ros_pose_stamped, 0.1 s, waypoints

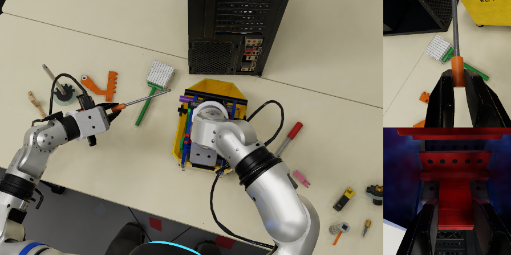R 378 18 191, 54 5 -84, -11 99 -1, 32. L 341 226 122, 73 -51 -46, -68 -54 -49, 12. Camera 81 -28 942, 31 10 -95, 30 -96 0
right_pose: {position: {x: 0.3782, y: 0.0177, z: 0.1915}, orientation: {x: -0.055, y: 0.957, z: 0.012, w: 0.285}}
right_gripper: {position: 0.0318}
left_pose: {position: {x: 0.3405, y: 0.2261, z: 0.1219}, orientation: {x: 0.705, y: -0.480, z: 0.522, w: 0.005}}
left_gripper: {position: 0.0116}

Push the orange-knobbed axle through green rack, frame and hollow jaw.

right_pose: {position: {x: 0.3791, y: 0.0170, z: 0.1921}, orientation: {x: -0.054, y: 0.957, z: 0.013, w: 0.285}}
right_gripper: {position: 0.0000}
left_pose: {position: {x: 0.3454, y: 0.2226, z: 0.1414}, orientation: {x: 0.612, y: -0.587, z: 0.531, w: 0.001}}
left_gripper: {position: 0.0000}
